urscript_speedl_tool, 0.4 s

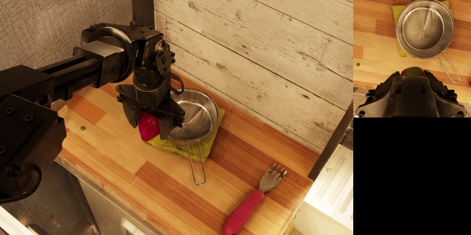R -34 522 337, 0 100 0, 89 0 -45, 35. Camera 611, 0 83 55, 100 0 0

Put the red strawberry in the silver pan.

speedl(in_tool([0.109, 0.024, 0.001, 0.00, -0.01, 0.00]), a=5)
rq_move(107)
